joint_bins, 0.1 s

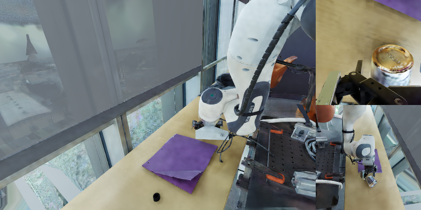R joints 41 65 -41 -121 -15 181 101, 570 -108 32, 25 -52 -81, 90 44 -1, 88. Camera 316 579 517, 59 -70 -40, -79 -61 -9

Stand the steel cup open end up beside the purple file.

102 115 147 131 125 120 112 255
